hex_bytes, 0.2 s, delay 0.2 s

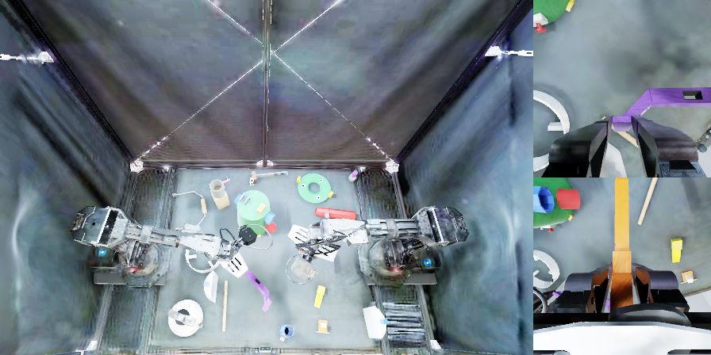R 133 979 232, -17 99 -2, 86 14 -49, 21. L -92 1066 201, 23 97 -4, 66 -18 -73, 16. Camera 1228, 1 89 45, 100 -1 0

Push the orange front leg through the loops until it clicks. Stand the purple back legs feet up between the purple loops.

8C58188708938D93D7FFF93178B67075872F3CFFFF
